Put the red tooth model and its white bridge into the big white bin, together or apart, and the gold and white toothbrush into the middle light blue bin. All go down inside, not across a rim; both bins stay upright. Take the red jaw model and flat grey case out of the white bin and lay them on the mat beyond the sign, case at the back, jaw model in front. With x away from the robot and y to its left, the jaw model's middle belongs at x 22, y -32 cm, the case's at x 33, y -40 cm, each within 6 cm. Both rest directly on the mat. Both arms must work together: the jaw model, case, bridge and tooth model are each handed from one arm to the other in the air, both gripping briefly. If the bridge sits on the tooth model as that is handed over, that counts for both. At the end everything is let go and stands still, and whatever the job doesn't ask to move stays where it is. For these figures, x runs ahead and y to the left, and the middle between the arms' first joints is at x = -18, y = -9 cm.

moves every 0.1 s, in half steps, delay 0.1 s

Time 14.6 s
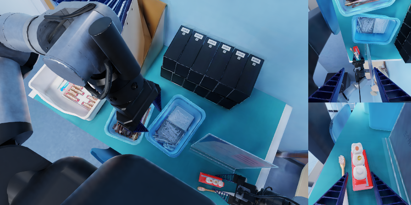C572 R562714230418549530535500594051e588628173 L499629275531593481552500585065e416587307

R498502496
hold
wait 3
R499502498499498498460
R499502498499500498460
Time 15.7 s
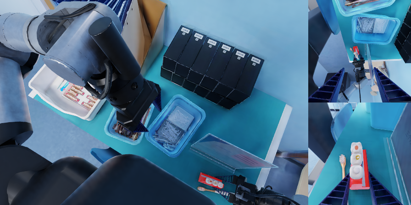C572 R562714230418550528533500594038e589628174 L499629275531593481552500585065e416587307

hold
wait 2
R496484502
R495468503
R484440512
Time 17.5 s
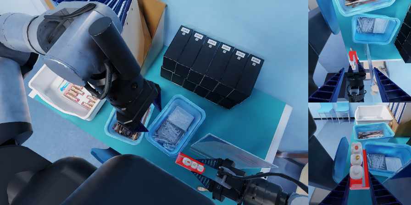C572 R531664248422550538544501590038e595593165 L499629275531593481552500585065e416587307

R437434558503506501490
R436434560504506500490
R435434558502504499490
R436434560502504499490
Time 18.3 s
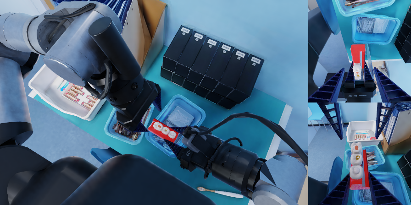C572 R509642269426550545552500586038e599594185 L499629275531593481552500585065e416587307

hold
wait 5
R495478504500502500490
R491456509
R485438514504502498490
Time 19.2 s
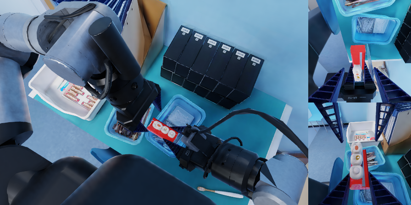C572 R508639269426550545553501585038e599592186 L499629275531593481552500585065e416587307

R481430516
R486456509
R495484504
hold
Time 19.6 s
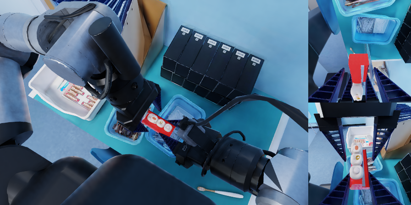C572 R506629272427550546553500585038e599588189 L499629275531593481552500585065e416587307

hold
hold
L500500500499500498460
L500500500499500498460
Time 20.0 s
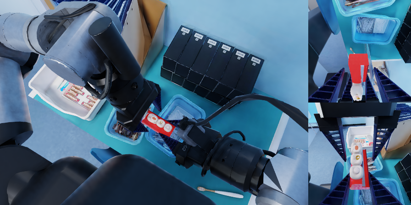C572 R505629271427550546553500585038e599588189 L499629275532593480552500585059e416587307

L497502499500500500460
L498502501500500500463
L500500500500500500463
L500500500500500500463
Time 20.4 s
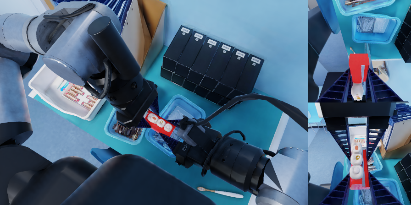C572 R506629272427550546553500585038e599588189 L499629275532593480552500585038e416588307

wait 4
R500500500500500500521
R500500500500500500521
R500500500500500500518
hold
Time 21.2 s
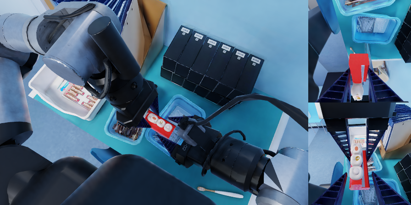C572 R506629272427550547553500585056e599588189 L499629275532593480552500585038e416588307

hold
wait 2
R508504494 L489500505
R516504488 L479502512
R520502486 L474500515
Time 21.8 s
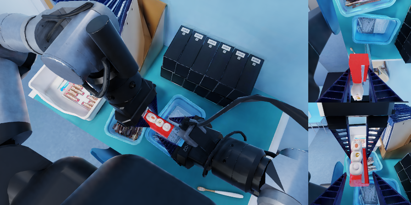C572 R507629271426550546553500585058e599588188 L498629276532593480553500585038e414587307

R519502484 L476500514
R513502489 L485500510
R510508493 L484502508
R510512488 L478506511
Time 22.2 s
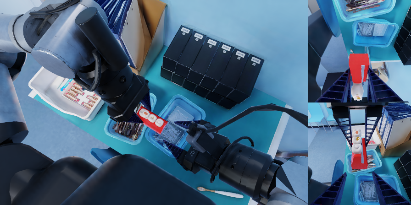C572 R510629269427550546553500585058e598587182 L493630279532593480552500585038e408587305

R511516486 L478508513
R512516488499498498500 L478508513
R514516487 L475508512
R514516489 L475508512
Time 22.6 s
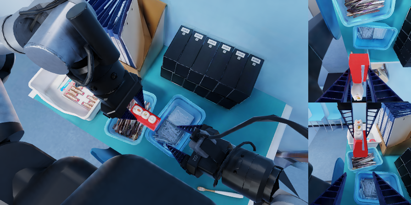C572 R512632266426550545552500585058e598587179 L488631281532593480553500585038e402587302

R514516489 L478508513
R510512488 L481506511
R508514489 L480508510
R510516488 L480510510
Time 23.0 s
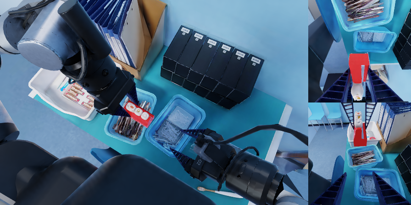C572 R515635264427550546552500585058e597586175 L484633284532593480553500585038e396585298

R512518488499500498500 L478514511
R510518488 L478514511
R509518487 L477514511
R509518487 L477514511
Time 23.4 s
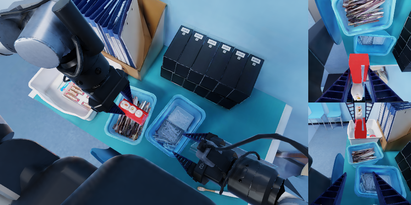C572 R517639261427551545552499585058e597585172 L479635286532593480553500585038e391583294

R510518488497500499500 L477514511
R508514489 L482512509
R510516488 L482512509e488490484
R513518489499500498500 L480512510
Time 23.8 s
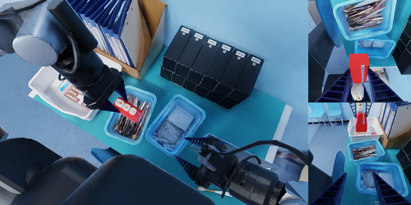C572 R519642259427552545552500585058e596584170 L475638288532593480553500585038e387579289

R513518489 L478514513
R513518489 L478514513
R513518489499500498500 L478514513
R513518489 L478514513
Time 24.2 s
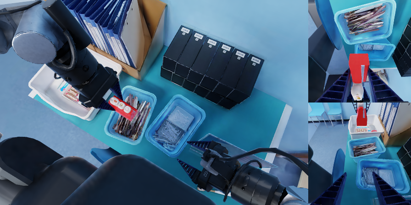C572 R521646257427552544552500586058e596583168 L471641290532592480553500585038e385574284

R512518488 L476514514
R511516490499500498500 L479512512
R512516492 L479514512501500502490
R513518489499498498500 L478514511
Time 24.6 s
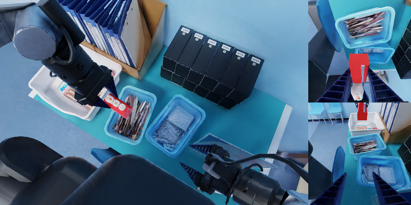C572 R523649255428553544551499586058e595583167 L466644293532593480553500585038e384566280

R514520487 L477514511
R514520487498500496500 L476514514
R514520487 L478514513
R511518486499498498500 L478514513
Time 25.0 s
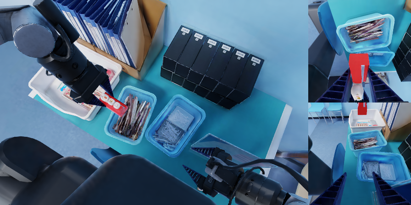C572 R526653253428554543551499586058e595582166 L462646295532593480554500584038e385562277

R514520487 L478514513
R512518488497500499500 L481512511
R512518488496500497500 L481510511
R512518488 L479512512
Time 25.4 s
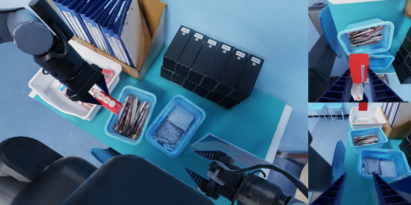C572 R528656250428555542550499587058e594582165 L458649297532593480554500584038e385561276

R514518487498498496500 L478514513
R514518487 L478514513
R514520487498498496500 L478514513
R514520487 L478514513
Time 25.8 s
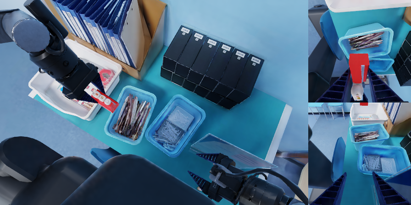C572 R530659248429557541549498587058e594581164 L453652300532593480554500584038e385560275

R514520487498498496500 L476514514
R512516488 L479512512
R512516488498498496500 L480512510500500500490
R514518487 L478512511
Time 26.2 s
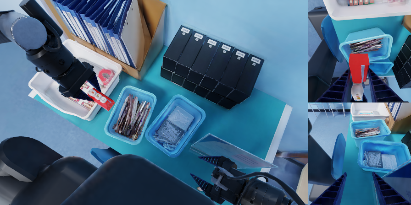C572 R533662246430559540548497588058e594581164 L449655302532593480554500584038e384561275

R515518486496498497500 L478514513
R515518486496498495500 L476514514
R514518487 L477514511
R514518487498498496500 L478514511
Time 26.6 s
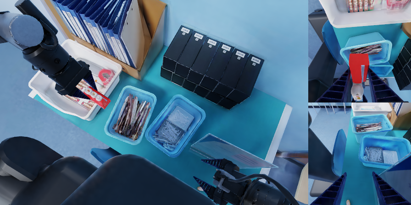C572 R536666244431561538547497588058e594581164 L444657305532593481554499584038e384561275

R515520486496498497500 L478516511
R513516489498498496500 L481514507
R510516488498498496500 L481512507
R512518488498498496500 L478514511
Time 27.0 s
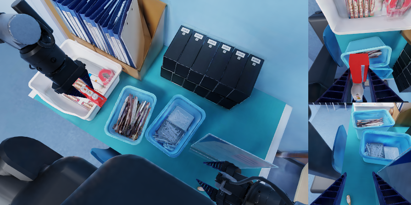C572 R538669242432563537545497589058e594582163 L440660307532593481554499584038e384562276

R515518486497496495500 L476516510
R515518486497496495500 L478514509498502501490
R514516489 L478514511
R514518489498498496500 L477516511
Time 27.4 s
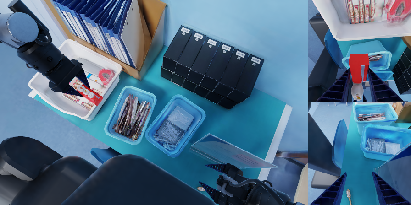C572 R541672240433566535543497590058e594582163 L436663309532593480555499584038e383564277

R514518487496498495500 L476516510
R510514488 L481512507
R511514490498498496500 L482514509
R514516489497496495500 L480516510
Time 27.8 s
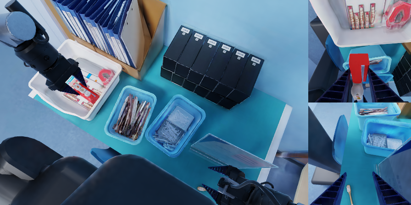C572 R544675238435568533542497591058e594582163 L431666312531593480555499584038e383566278

R515518486497496495500 L478518509
R514516489497498495500 L478518509
R514518487497496495500 L479518508
R514516489497496495500 L479518508
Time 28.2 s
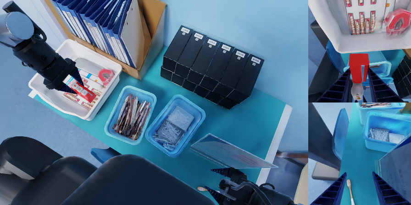C572 R547678236437571530540496592058e594583163 L427669314531593480555499584038e383569279

R516516488 L479518508
R513514489498498496500 L481516507
R512516488496498495500 L483518506
R513514489497496495500 L485522505
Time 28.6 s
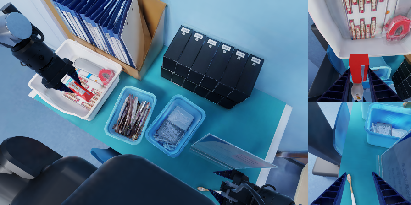C572 R550682234438574528538496592058e594584163 L423672316531593480555499584038e382572281

R517514489497496495500 L483524506
R517516489497496495500 L483524506
R515516490497496495500 L483524506
R514516489496496493500 L483524506
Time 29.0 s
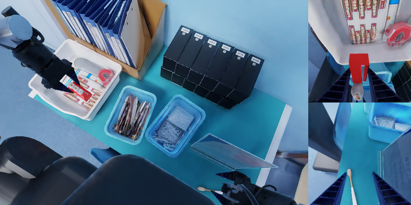C572 R554684232441577525535496594058e594585163 L420677318531593480555499584038e382575282

R516516488496496493500 L481524507
R513512489 L485520505
R514512491498498496500 L488520503
R514516489497496495500 L490524503
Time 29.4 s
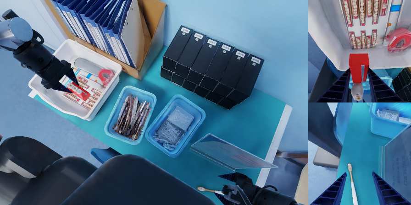C572 R557687230444579523533496594058e594586163 L417681320531593480555499584038e381579283

R514516489496496493500 L487528502
R514516489496496493500 L487528502
R514514489497496495500 L488528503
R516516488497496495500 L488528503
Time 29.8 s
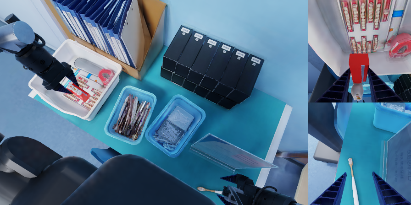C572 R560690228447582520530497595058e595586164 L415687320531593480555500584038e381584285

R519516489496496493500 L488528503
R514512491497498495500 L490522503
R512512492497498495500 L494524501
R514514489497496495500 L495528498
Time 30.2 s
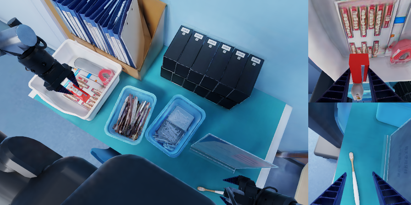C572 R563693226450585517528497596058e595587164 L414692322531593480555499584038e381588286

R516516488497496495500 L495530498
R517516489496496493500 L494528501e498534501
R514516489497496495500 L494530501e500536500
R515514490497496495500 L496526502
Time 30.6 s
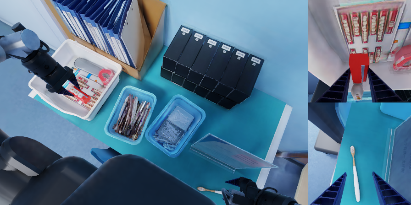C572 R567696224453587514525498597058e595589164 L412698322531593480555500584038e381594286

R514514489497496495500 L496524502
R512512492497496495500 L498522501
R508508494e499510494 L497514499
R508508494498498496500e499510494 L497512499
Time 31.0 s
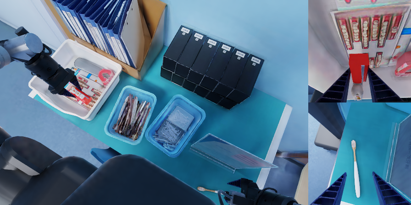C572 R569699222456589512522498597058e595590164 L412702322531593480554500584038e382598287

R512510492 L499514498
R512510492498498496500 L501516497
R510508493 L500514500
R508508494498498496500 L500512500
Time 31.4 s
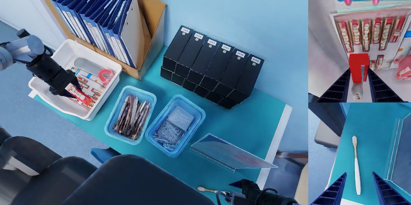C572 R572700221459590510521499598058e595591164 L412705322531593480554500584038e382601287

R507508492 L500512500
R505508493498498496500 L498512501
R508508494 L500510500
R505506496499498498500 L500508500
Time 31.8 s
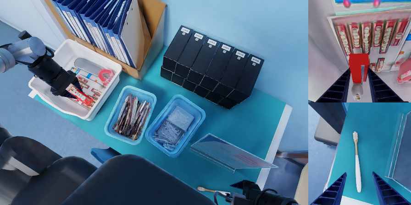C572 R573702220461592509520499598058e595592164 L411707322531593480554500584038e383603287

R506506495 L500510500
R505506493498498496500 L500510500
R505506493 L499508498
R504506494497498499500 L499508498
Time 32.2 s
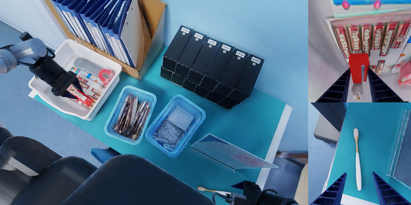C572 R575703220463592508519499598058e595592164 L411709323531593480554500584038e383604287

R506508495497498499500 L499510498
R506506495498498496500 L501510497
R506506495 L501508497
R503504496499498498500 L500508500
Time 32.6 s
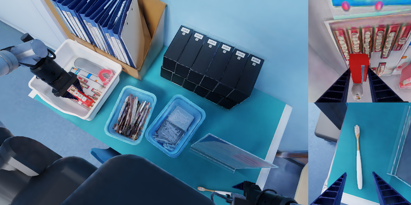C572 R576704219464593507518500598058e595593164 L411711322531593480554500584038e384606287

R503504496 L500504500
hold
hold
hold
R497506499500498500487 L499502498500502500539
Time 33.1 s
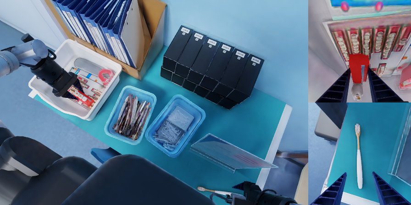C572 R576704218464593506518500598058e595593164 L411711323531593480554500584038e384606288

R497508499500500500487 L499502498500502500539
R496514500500500500493 L501502497498500501533
R495518498 L500502500498500501514
R493516499 L498488501
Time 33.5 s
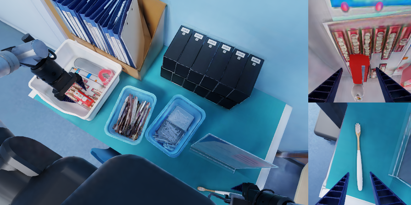C572 R576707219465593506517500599046e595595164 L411712322531593480555500584075e384606288

R497512499 L496476502
R497510499 L495470503
R497510499 L496472502
R497508499 L497472504499498498500
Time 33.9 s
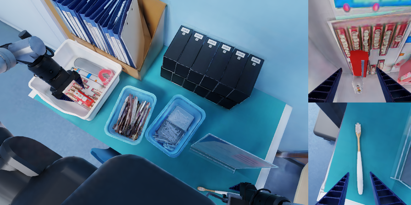C572 R575709218465593506517500599046e595597164 L410707323531593479555500583076e383603288

R497506499 L498472505
R497506499 L496472506501498497500
R497506499 L497470508
R499506498 L496470506
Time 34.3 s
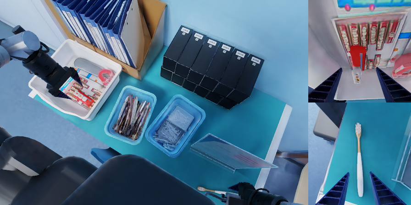C572 R574710219464593506517500599046e595598164 L410702324532593480554499584076e382600287

R500508500 L499470507501498497500
R497508499 L500470509
R497504499 L497484504
R500504500 L507490510500496496500
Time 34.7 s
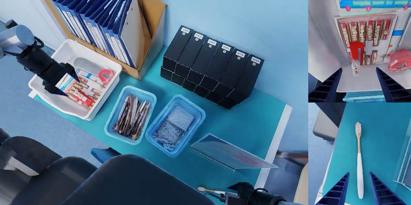C572 R574711218465593506517500599046e595599165 L409696326533592481553498585076e382597287

R497504499 L516488519501494493500
R497506499 L519488522501494493500
R497506499 L520488523502492495500
R497506499 L520488523502492495500
